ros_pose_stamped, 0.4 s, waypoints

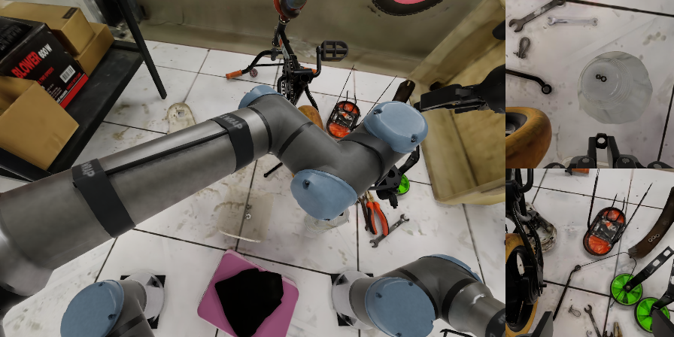R 373 -386 423, 48 2 -87, 1 -100 -2, 88. L 247 -197 215, 0 -1 -100, -100 7 0, 14. Camera 67 7 743, 45 -3 -89, -1 -100 3
right_pose: {position: {x: 0.3727, y: -0.3863, z: 0.4226}, orientation: {x: -0.968, y: -0.005, z: -0.250, w: 0.009}}
right_gripper: {position: 0.0875}
left_pose: {position: {x: 0.2469, y: -0.1969, z: 0.2151}, orientation: {x: 0.683, y: -0.730, z: 0.003, w: 0.001}}
left_gripper: {position: 0.0135}

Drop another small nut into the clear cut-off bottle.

right_gripper: {position: 0.0876}
left_pose: {position: {x: 0.2286, y: -0.2335, z: 0.2167}, orientation: {x: 0.683, y: -0.731, z: 0.001, w: 0.001}}
left_gripper: {position: 0.0005}
